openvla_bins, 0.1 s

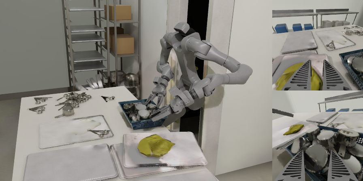R 110 107 1846, -40 73 -55, -82 -2 57, 83. L 101 150 1496, -84 51 16, -3 -34 94, 39. Camera 830, 0 -94 -34

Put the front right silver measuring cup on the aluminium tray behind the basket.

129 123 127 128 128 128 90 128 128 128 128 128 128 87
